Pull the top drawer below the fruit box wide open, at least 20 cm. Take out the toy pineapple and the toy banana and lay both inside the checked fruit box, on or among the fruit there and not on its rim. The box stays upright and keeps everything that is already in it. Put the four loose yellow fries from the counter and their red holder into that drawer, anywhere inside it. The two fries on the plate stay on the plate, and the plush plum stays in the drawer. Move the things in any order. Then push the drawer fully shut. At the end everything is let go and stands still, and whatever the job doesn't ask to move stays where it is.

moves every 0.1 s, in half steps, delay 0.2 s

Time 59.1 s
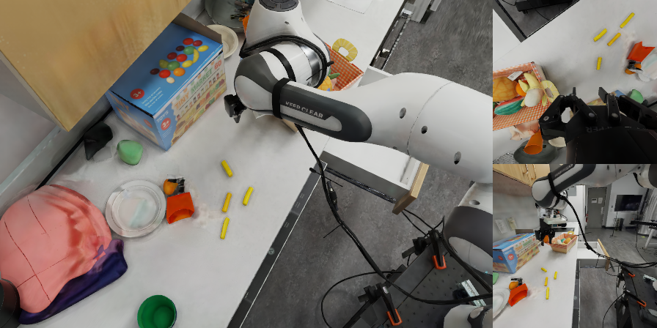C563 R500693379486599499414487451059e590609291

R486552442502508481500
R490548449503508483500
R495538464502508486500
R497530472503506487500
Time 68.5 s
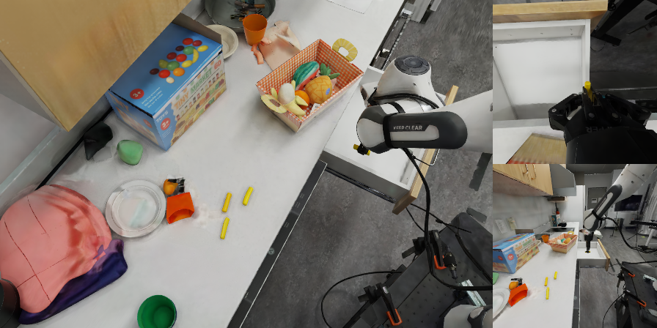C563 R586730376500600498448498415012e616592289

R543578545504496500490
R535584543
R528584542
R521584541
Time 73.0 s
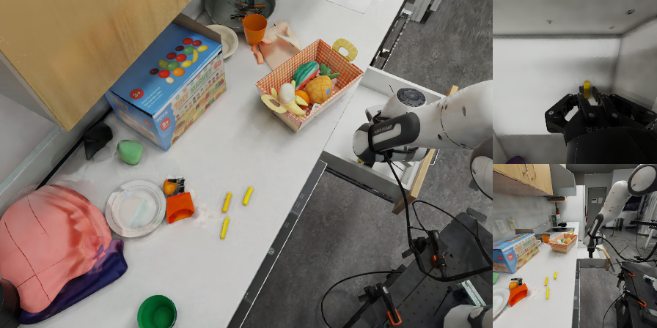C563 R601764385500600500451500413031e610610310

R455356473499522498500
R440352461499536498500
R425362450499544498500
R419372447501548497500
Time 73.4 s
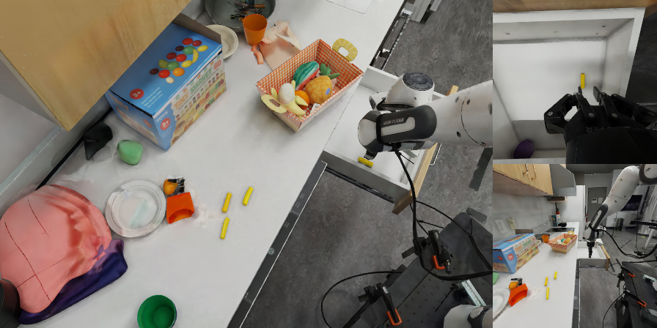C563 R598750385500600500449500414034e612603304

R417378448501550497500
R418380450501552497500
R420384453501552497500
R422386457501552497500
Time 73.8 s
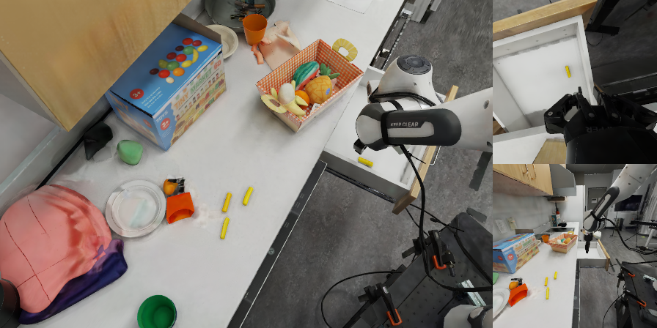C563 R584728378499600499429499429034e615592288

R425406462501550497500
R427424467503546496500
R435444477503540496500
R428464478504538494500
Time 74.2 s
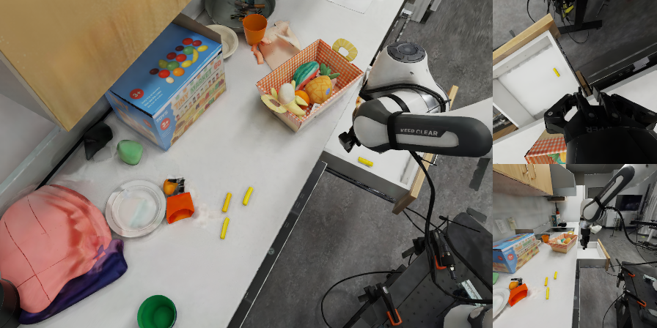C563 R572712369498600498414498448034e620586279

R421480477504538494500
R420488480504536494500
R415500478502534495500
R411508480502534495500
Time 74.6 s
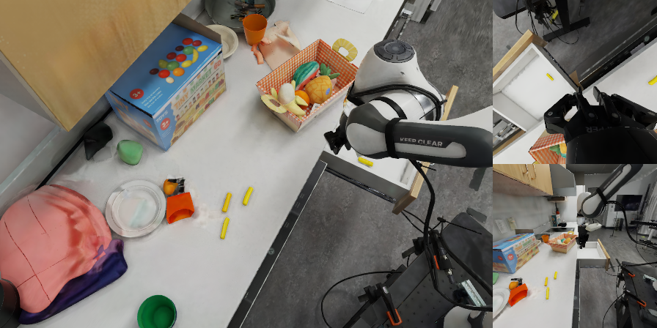C563 R562706363498600499407497465034e622585276

R416516484504532494500
R409522484504534494500
R403526482502536495500
R405526485502534495500
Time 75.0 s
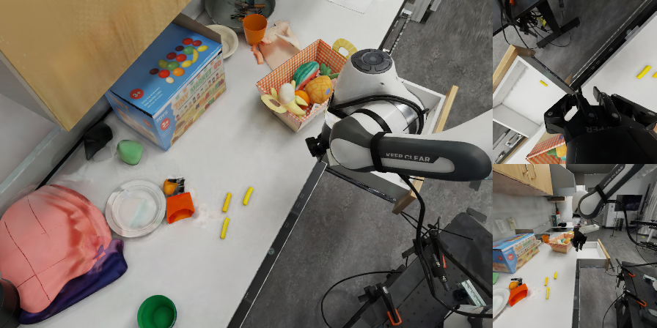C563 R552706358498600499403497477034e619585275

R402526485503534496500
R400528484503534496500
R402526485501534497500
R399528482501534497500
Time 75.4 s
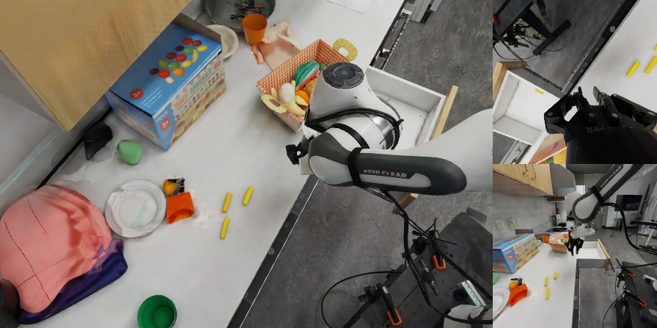C563 R540709352499600499400499494034e613588275

R395528479501534497500
R400528479501534497500
R398530476501534497500
R395530475501534497500
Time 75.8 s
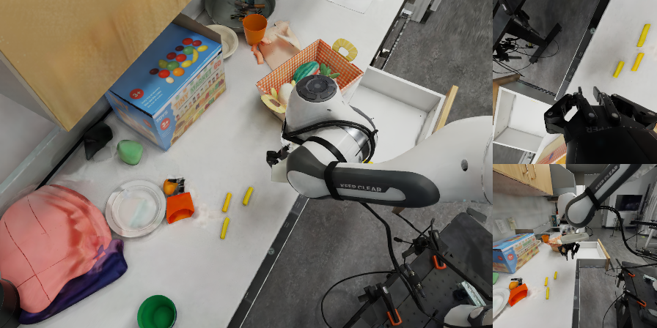C563 R528711347499600499400499508034e606590275

R401530477501532497500
R409538479501530497500
R419542485500528496500
R429544489500524496500
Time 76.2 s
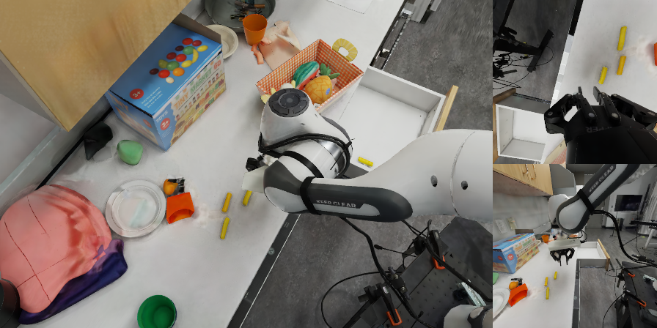C563 R516714341498600499403499523034e600594274

R438542493501520497500
R445538494501518497500
R453536497501514497500
R462534499501510497500
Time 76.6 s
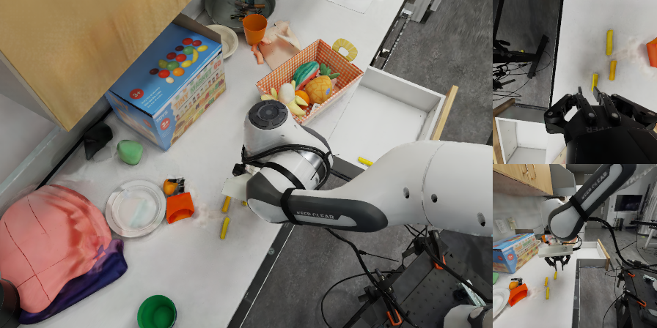C563 R509718338499600499405499532034e594598274

R467534501502508499500
R470532502502506499500
R470532502
R467534501
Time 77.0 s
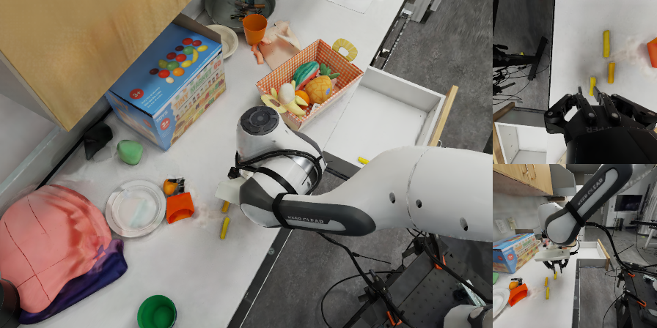C563 R506721337500600499406500535034e591600274

R468528503
R469524505
R471522504
R471522506
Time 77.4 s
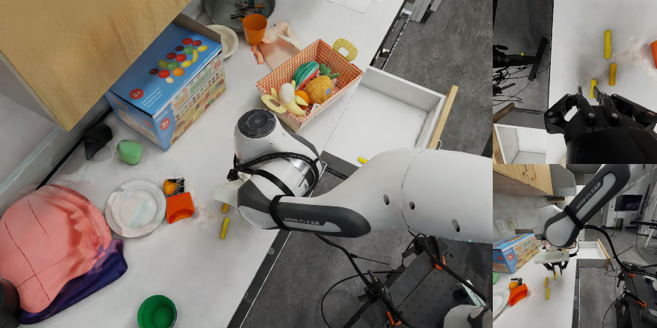C563 R506723337501600499406501535034e590601274

R473522505
R475522504
R483520502
R492520502
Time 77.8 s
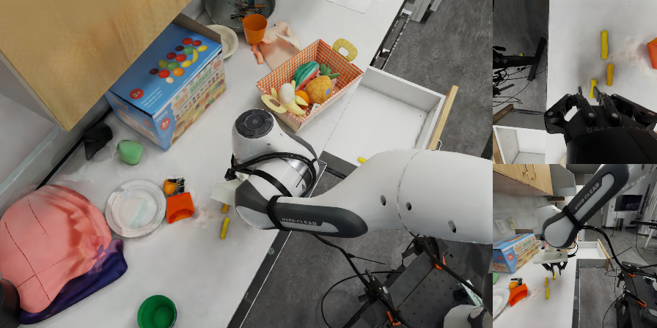C563 R504723337500600500407500536034e589602275

R500520500
R504520498
R506520499
R508520498
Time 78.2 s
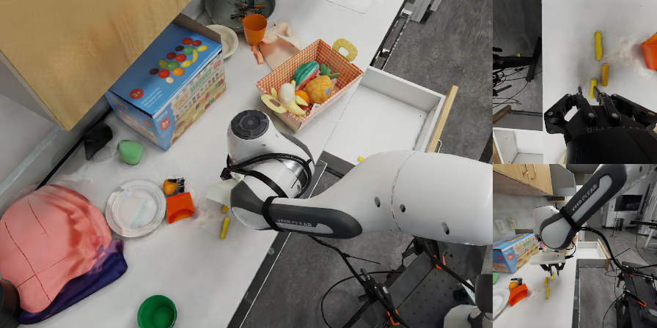C563 R501723338499600500407499537034e588603275

R508520498
R508520498
R508520498
R508520498
R508520498
R502530499499500498466
R496542502499500498466
R498542501498500496469
R508542498497500495478
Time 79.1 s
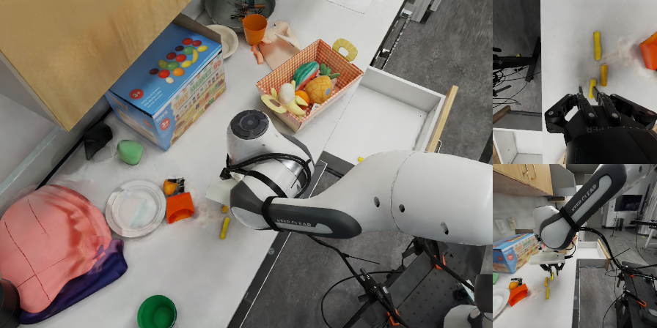C563 R501723338499600501407498537026e587603275

R524516499497494495488
R540490500496490493500
R567456513496474493500
R594420526496460493500
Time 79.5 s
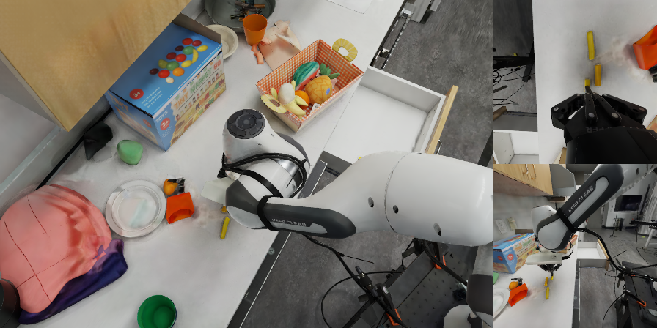C563 R498723339497600502407497537000e587604275

R616410533496454493500
R625404530495452496500
R619416518496456497500
R623444509496456497500
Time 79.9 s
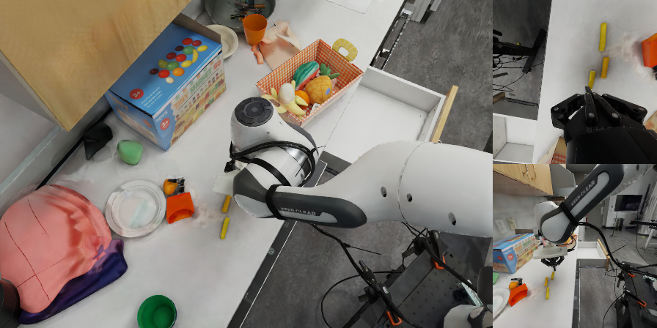C563 R505718344499600502402499522000e590601276

R625468504496458497500
R625484504498460496500
R624496506499460498500
R622502510500460500500
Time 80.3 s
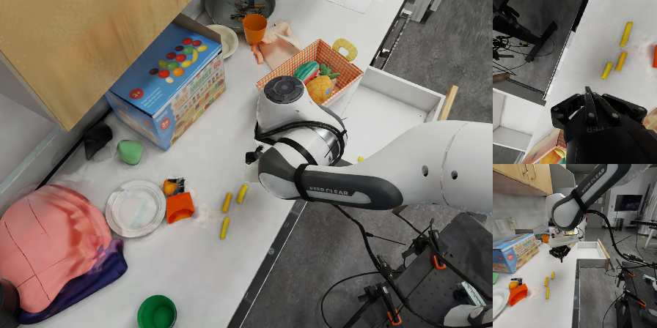C563 R518712349500600500400500504000e599595277

R616504508500460500500
R617504510501462502500
R617504510501462502500
R612504508501462502500
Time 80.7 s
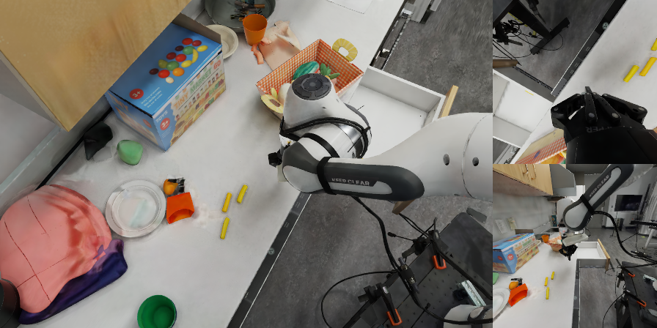C563 R532716352501600499401501488000e604592278

R613504510501462502500
R612506513502462504500
R607506513502462504500
R605508516502462504500
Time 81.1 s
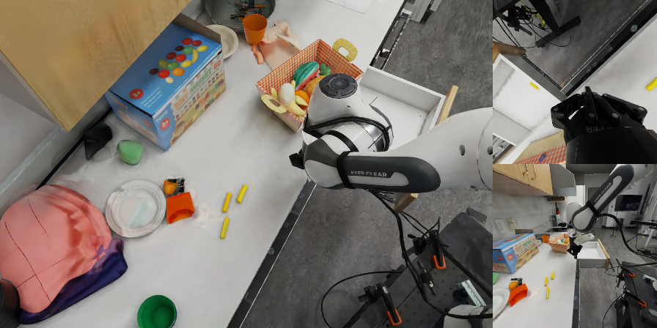C563 R545720356501600499404501473000e609591279

R604508519501460502500
R598508520501462502500
R595510524502460504500
R591514530502458504500
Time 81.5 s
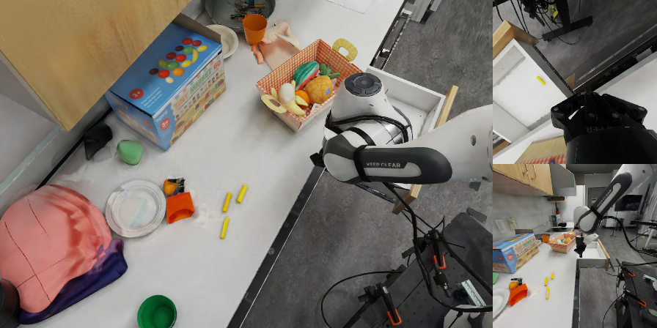C563 R559724360501600499409501458000e612590281

R587516530502460504500
R583522536500460504500
R578526543499458503500
R573528546501458502500
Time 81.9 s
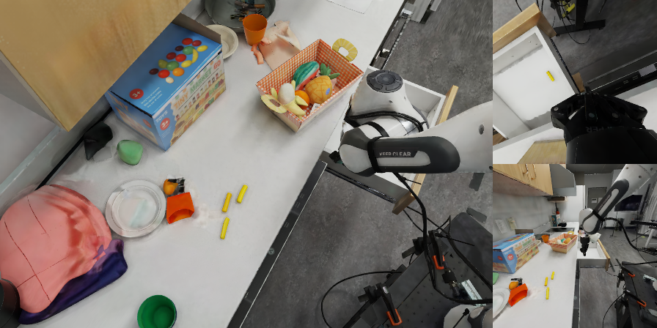C563 R570727365502600499417501444000e614590284

R568532551501458502500
R562532556502460504500
R557532559500462504500
R555538560499462503500
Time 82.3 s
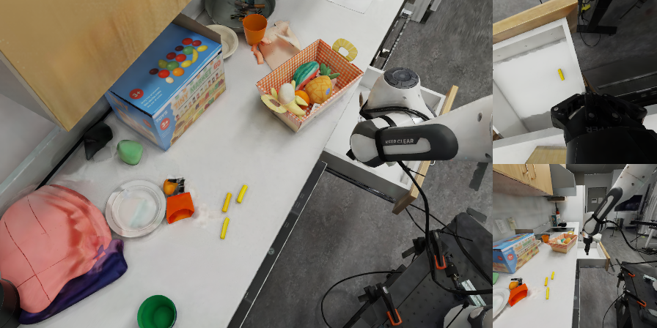C563 R583734373502600499430501429000e614593289

R552544559501460502500
R549548556501462502500
R545556549502472504500
R543564545502482504500
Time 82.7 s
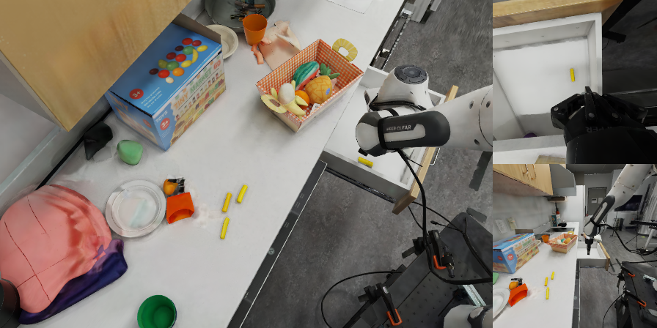C563 R591741381502600499442500418000e613597297

R541564542502488504500
R537566537502490504500
R530560532502492504500
R523552527502492504500
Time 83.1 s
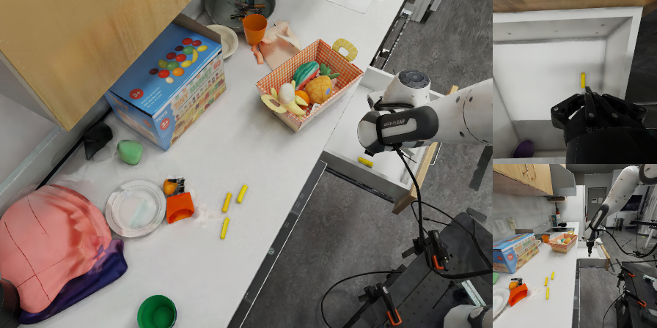C563 R599751386502600499448500414000e612604305

R516540523502494504500
R511526521502494504500
R509516518502494504500
R506510517502494504500
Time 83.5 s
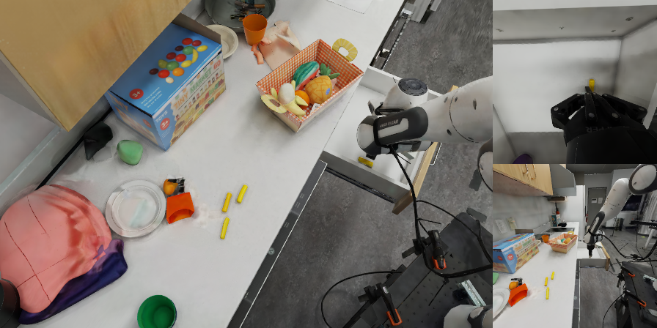C563 R603761388502600498449500414000e612610312

R507506514502494504500
R507504514504494503500
R507504514504494503500
R506502512504494503500
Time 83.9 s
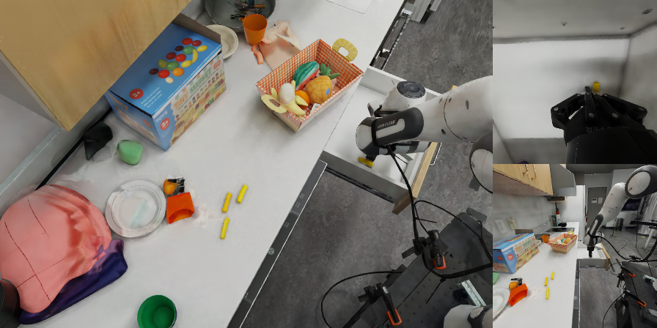C563 R604766389502600498449499414000e612614314

R508508512502494504500
R508506512502494504500
R508506512502494504500
R507506510502494504500
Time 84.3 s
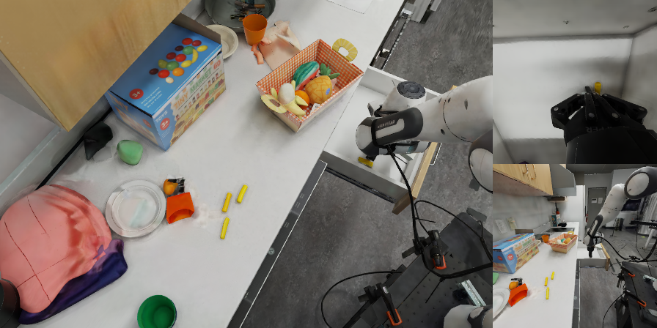C563 R604766390502600499449500414000e612614315

R508506507501494502500
R508506507503494501500
R507506505503494501500
R507506505503494501500
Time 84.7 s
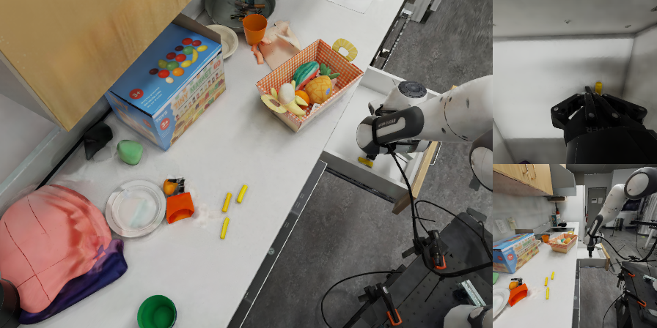C563 R604766391501600499449499414000e613614315

R507506505503494501500
R507506505503494501500
R507506505503494501500
R507506505503494501500
R507506505503494501500
R507506505503494501500
R505480504503494501534
R502452504503494501534
R487410496503504501531
R471368483501514502522
R446340465500526500514
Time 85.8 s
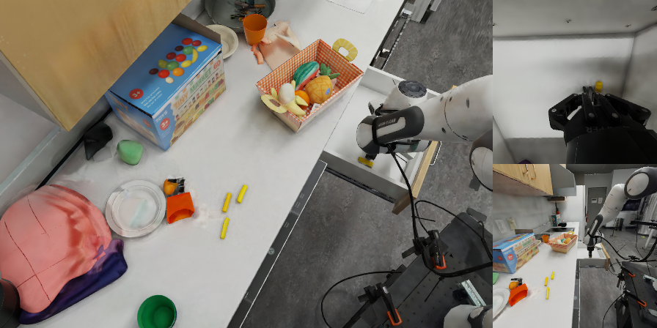C563 R604766391501600499449499414012e613614315

R456366457498520501505
R450366440497524499500
R449372430496530500500
R444364425496538497500
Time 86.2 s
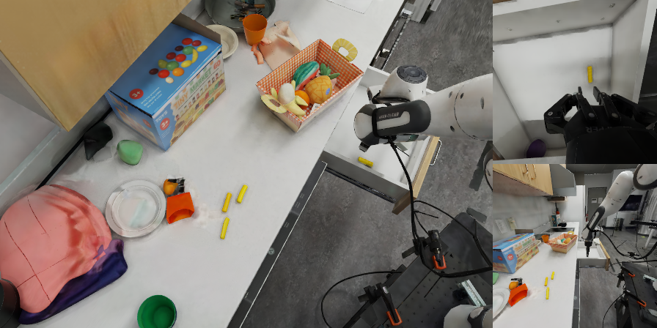C563 R595750392500600501439501421034e611606306

R434352424497542499500
R432346420497544499500
R459384433496530500500
R465388435496530500500
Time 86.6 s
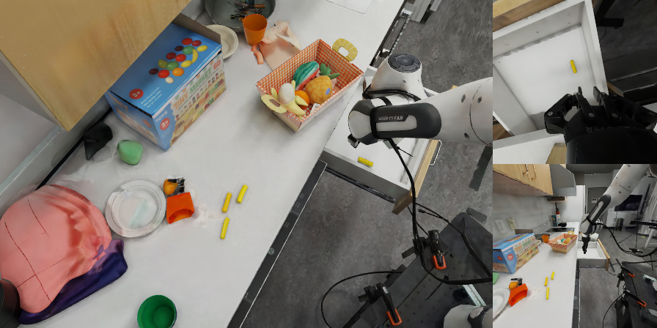C563 R583734386500600501425501434034e611598296

R467392436496534500500
R458400436496536497500
R448408432497534499500
R450422438497530499500
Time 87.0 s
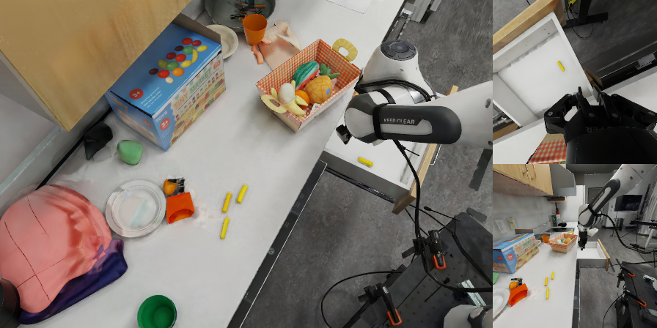C563 R573719380499600501414500449034e614591287

R450442440498530496500
R449458443498530496500
R448468446497528495500
R441480447498526496500
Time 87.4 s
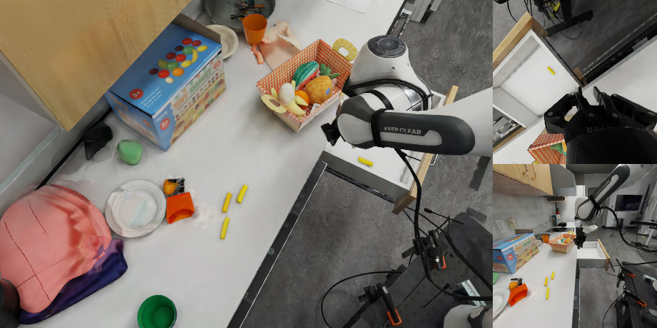C563 R562711373498600501407498464034e616589282

R441488449498526496500
R442494453497524495500
R440500457497526495500
R434504459497526495500
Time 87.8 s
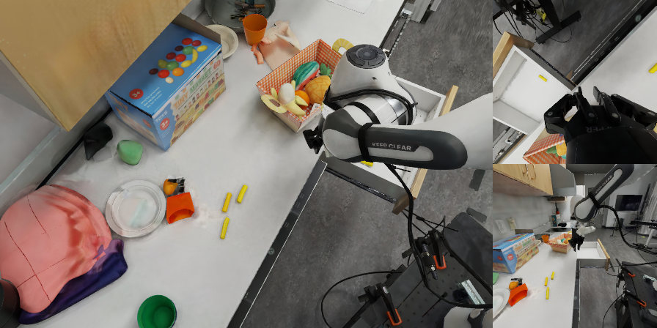C563 R550710365498600501402498479034e614589279

R435504461498526496500
R433504460498526496500
R430504459498526496500
R431504461499526498500
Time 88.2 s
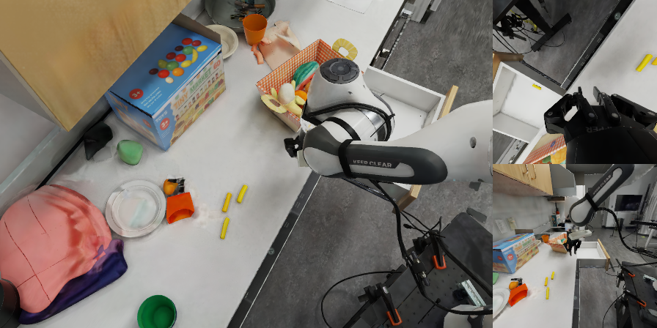C563 R539712359499600501400499492034e609590279

R428504460499526498500
R426504461499528498500
R430504464497526499500
R427504463497526499500
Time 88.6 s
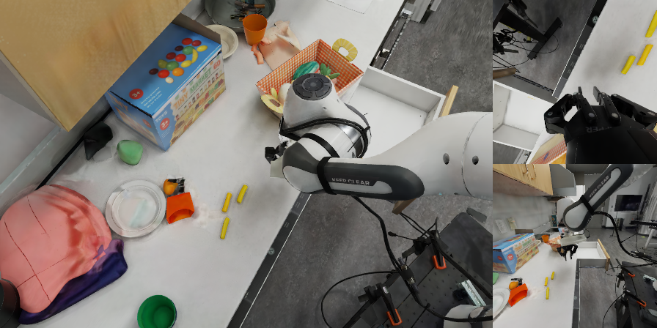C563 R527715352499600501400499506034e603593278

R426504464497528499500
R428502465498526496500
R434508468498524496500
R445512472498522496500
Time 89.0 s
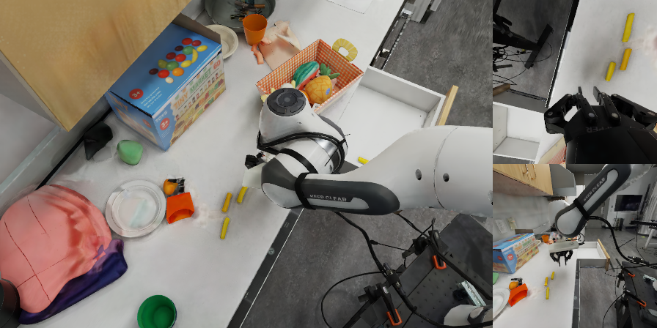C563 R515718346498600501402498520034e597597277

R457514477496518497500
R467512483496514497500
R476506488496512497500
R485504492498508496500
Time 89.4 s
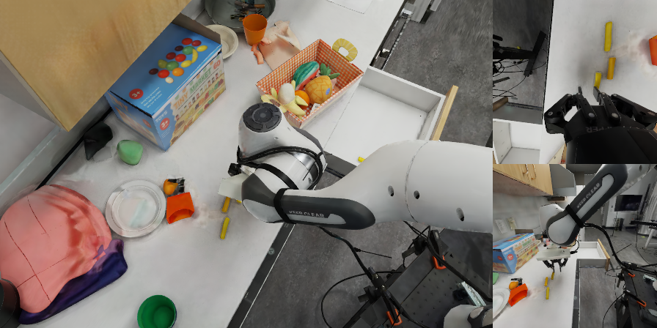C563 R505722341498600501405498530034e591601277

R495508491498504496500
R502514490
R504518491
R506524490495500496500
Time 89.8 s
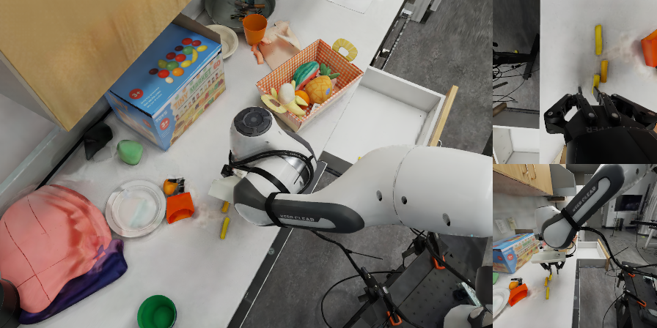C563 R501723341498600502406497534034e589603277

R505530488495500496500
R506530490495500496500
R508530489497500495500
R511530490497500495500
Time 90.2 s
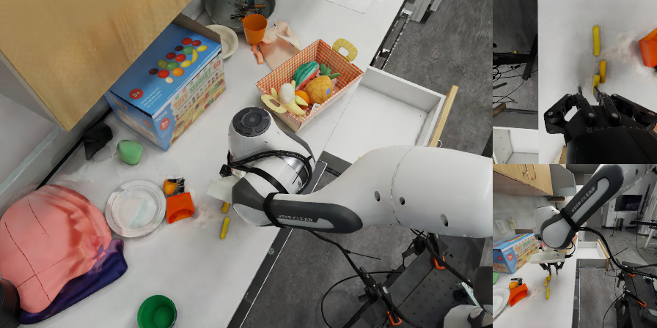C563 R500723341497600502406497534034e588603277

R512530489496500493500
R512530489496498493500
R512530489496498493500
R514530488496498493500
